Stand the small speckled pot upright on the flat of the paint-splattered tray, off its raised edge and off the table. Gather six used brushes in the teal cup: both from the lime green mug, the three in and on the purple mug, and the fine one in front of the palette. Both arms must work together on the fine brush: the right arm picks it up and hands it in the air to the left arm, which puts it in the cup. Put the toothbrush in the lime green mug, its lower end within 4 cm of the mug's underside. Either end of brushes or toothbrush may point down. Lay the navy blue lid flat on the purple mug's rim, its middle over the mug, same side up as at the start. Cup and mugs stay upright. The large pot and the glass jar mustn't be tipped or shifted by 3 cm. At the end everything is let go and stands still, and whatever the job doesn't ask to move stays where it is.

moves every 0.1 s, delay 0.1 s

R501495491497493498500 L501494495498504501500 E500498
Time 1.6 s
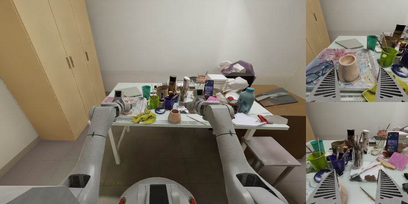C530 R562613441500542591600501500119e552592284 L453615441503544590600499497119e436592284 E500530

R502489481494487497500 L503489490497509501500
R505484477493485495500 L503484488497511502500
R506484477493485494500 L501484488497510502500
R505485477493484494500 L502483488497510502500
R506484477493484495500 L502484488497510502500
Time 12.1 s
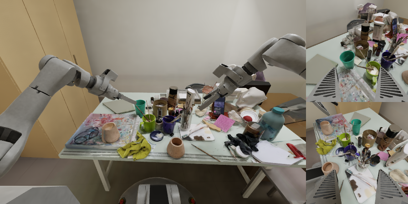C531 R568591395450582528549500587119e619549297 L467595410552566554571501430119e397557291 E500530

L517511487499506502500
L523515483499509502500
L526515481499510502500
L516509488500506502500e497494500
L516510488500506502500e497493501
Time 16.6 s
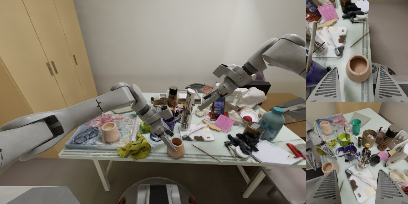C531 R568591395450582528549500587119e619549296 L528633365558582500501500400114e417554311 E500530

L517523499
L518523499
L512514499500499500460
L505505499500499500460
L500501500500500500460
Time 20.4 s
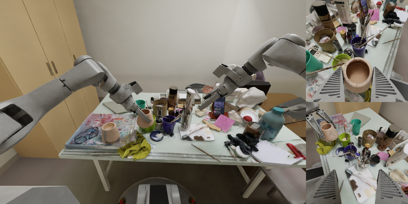C531 R568591395450582528549500587119e619549296 L487609392550582528549500413087e401544302 E500530

L468500519500489501490
L467507519499488500490
L470508517499489500490
L472514514499490501490
L471517516500489501490
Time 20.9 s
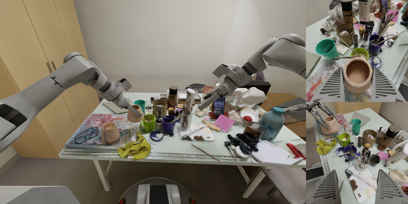C531 R568591395450582528549500587119e619549296 L473610401544582537564500423087e399544300 E500530

L471519516500489500490
L472521515499490500490e497503496
L471522516499489500490e498501497
L468517519500489501490
L469518518500489501490
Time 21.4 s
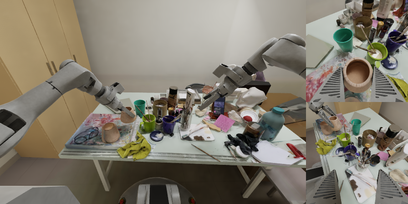C531 R568591395450582528549500587119e619549296 L460617409537582544576500435087e398547298 E500530

L472519517500489500490
L472520517500490500490
L473523515500490500490
L474523515500491501490
L479523512500493501490e502501502
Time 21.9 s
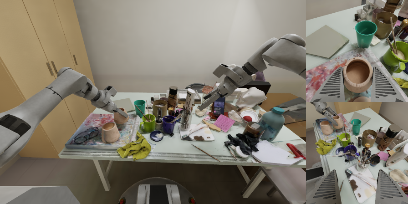C531 R568591395450582528549500587119e619549297 L445627417529582550587499451087e400551298 E500530

L486514509500495501490e500497501
L487510507501496501490
L489511506501497501490
L492515504500497500490
L493512504
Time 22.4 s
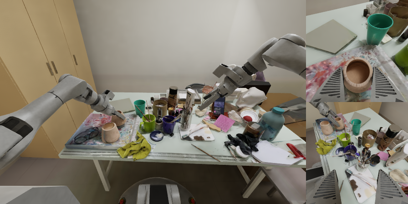C531 R568591395450582528549500587119e619549296 L440633420525582552590500457087e401552299 E500530

L494510504
L494509503500498501490
L495508502
L495507502e499495501
L494508503e498495501
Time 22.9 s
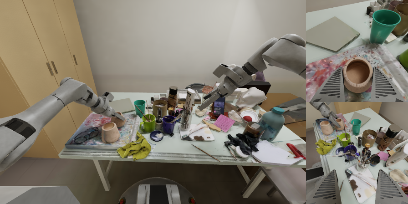C531 R568591395450582528549500587119e619549297 L439638421525582552591499459087e402553299 E500530

L491503505501498501490
L494502503
L497503501
L499502500
L498502500
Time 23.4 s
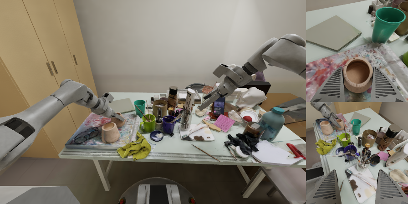C531 R568591395450582528549500587119e619549297 L438638422523582553592499460087e401552299 E500530

L498502500
L498501500
hold
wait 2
L499500500500500500518
L499500500500500500518
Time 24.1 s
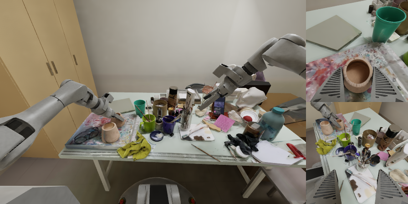C531 R568591395450582528549500587119e619549297 L437638422523582553592500460087e401552299 E500530

L499500500500500500517
L499501500500500500505
L500501500
L500501500
hold
R501508495499501498492 L500487494501501500500
R501516489497502495492 L500473488502502500500
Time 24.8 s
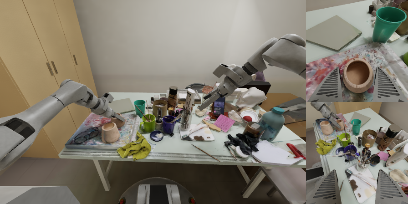C531 R568592395450582528549500587115e619549296 L437636422523581554592500460103e400552298 E500530

R502515490497502496500 L499479489
R502514490497502496492e507492495 L503481489502503501492
R503517489496503495492e508490495 L510473488505505500492
R504508493498503496500 L509476488505505500500
R502508493498503497492 L512481487505506501491e486490484
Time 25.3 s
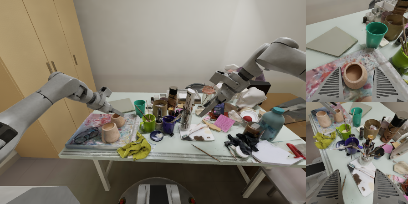C531 R569599390458587525553501585102e621547295 L440622417527577558589503454095e394550291 E500530

R502514489497502496492 L518477488507508501491e485488483
R501517488496502496500e504492498 L516475490508508501500
R502517489497502495492e504490499 L521480488508509501492
R504508494498503495492 L529485485509510500492
R502509492498502496500 L528488486508509500500
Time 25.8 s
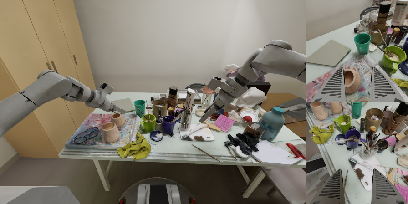C531 R569607385464591522555502583087e622546294 L449612413533570563582511444079e389547284 E500530

R501512491497502496492 L529496485507508500493
R502515489497502495492 L533498485508509500493
R501515489497502495500e500495502 L533500484508509501500
R501515490497502496492e500494502 L533500484508508501494
R503509493498503496492 L534500485509508501494
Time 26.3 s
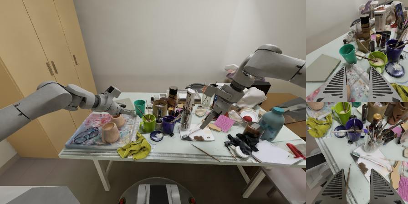C531 R570614379472594517558502581074e621546295 L465608406543561567572521434067e386549277 E500530

R502512491497503495495 L535502485509509500500
R499509492498501497500 L522504489505506500500
R500509493498501497491 L522503489504506500493
R502512491497502497492 L529501487507507500493
R502511492498502496500 L536502483508509500500
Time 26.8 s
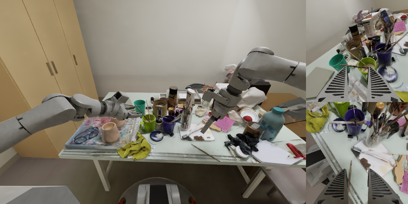C531 R570620375478597514561503579060e620545296 L478608401551552568564530429057e386551274 E500530

R503503499500501497500 L522503489505505500500
R504501500500502497492 L522501490505505500493
R503509494498502496492 L530500488507507500493
R503509495498502495495 L538500484508509500500
R501502500499501497500 L524499490505506500500
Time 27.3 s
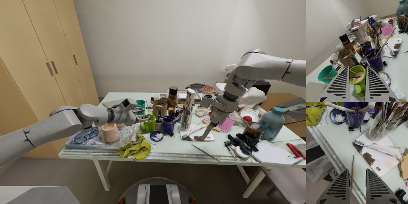C531 R571626370484598510563502577050e621539298 L492609395559544567554540426047e387555273 E500530

R502502499500502497492 L524498491505505499494
R502510493498502497492 L530499488507507500494e507515500
R503511493497502496500 L537500485508509500500
R501507496498501497500 L525501489504506499500
R501505497499501497491 L523500491504505499500
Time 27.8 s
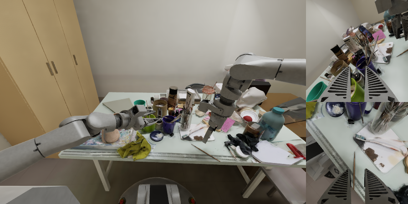C531 R571630367490599507566502575041e619536301 L506608390566537565545549425041e390561274 E500530

R502510492498502496492e496493506 L530500489507507500500
R502511492498502496500 L534499488507508499500
R500505499 L523497493505505499500
R501506496499501498492 L519498495504503500496
R501508494498501497492e496491506 L519499495504503500500
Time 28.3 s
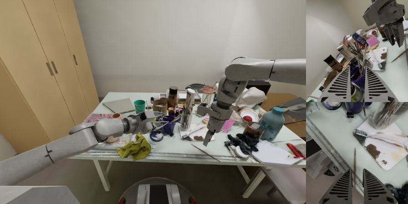C531 R572635364495600504568500574029e617534303 L519609385573531561537557426039e394565276 E500530

R502507495498501497495e495489507 L518498496503504499500
R498499505 L514498497503503499500
R499501502500500499500 L512499497502502500500
R500504498 L510499497502502500500
R500504497e498488504 L508499499
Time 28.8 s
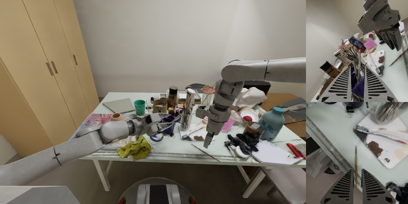C531 R572637363498600503568500573023e616531305 L525609383576528559534560428037e396568278 E500530

R501504495499501499500e498484503 L508499498501501500500
R498495507 L508499498501501500500
R499498505501500499500 L507500498502501500500
R500502500 L506500499
R500502499e497490503 L504499500
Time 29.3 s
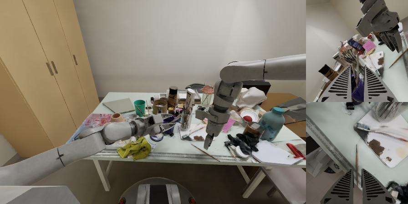C531 R572638362499600502569499573023e615527306 L528609382577527558532562428037e397569279 E500530

R501502498e498490502 L502499500
R497495506
R498498502
hold
hold
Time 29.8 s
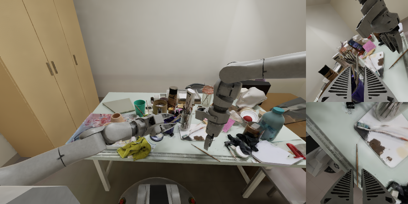C531 R573639361500600501569500572023e615526306 L529609382577527558532562428037e398570280 E500530

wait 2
R500515500 L504501504
R500530500 L509503507
R502529499 L511503509
R501520498e496501504 L511503508500501499500
R501511499e496494504 L511503508
R498503505 L512503507
